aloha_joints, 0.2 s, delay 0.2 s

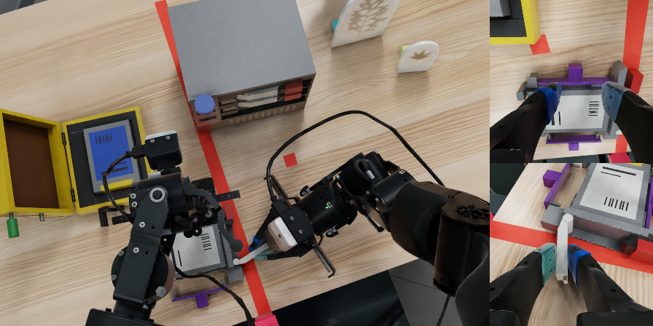R joints 27 16 -71 22 -31 32 66, 172 -33 17, -18 87 -46, 98 21 1, 8. L joints -19 -6 37 74 -17 26 79, 263 45 53, 9 -3 -100, -13 -99 1, 38. Camera 137 -2 817, 21 -8 -98, -35 -94 0
[-0.332, -0.106, 0.643, 1.288, -0.304, 0.448, 1.378, 0.41, 0.479, 0.278, -1.236, 0.381, -0.537, 0.553, 1.150, 0.09]

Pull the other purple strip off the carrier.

[-0.325, -0.102, 0.653, 1.260, -0.304, 0.453, 1.329, 0.41, 0.479, 0.278, -1.236, 0.381, -0.537, 0.553, 1.150, 0.00]
